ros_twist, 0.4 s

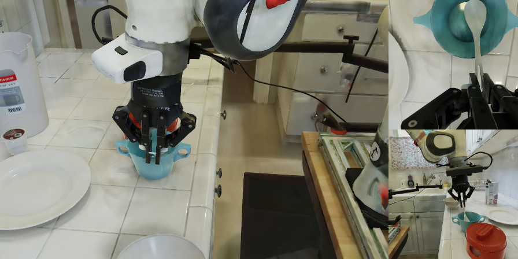R 471 85 91, 10 -4 -99, -99 4 -10, 12. Camera 386 577 465, 3 -84 -55, -100 -3 0

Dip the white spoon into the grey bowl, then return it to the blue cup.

twist: {linear: {x: 0.001, y: 0.000, z: -0.001}, angular: {x: 0.00, y: 0.00, z: 0.00}}
gripper: {position: 0.000}
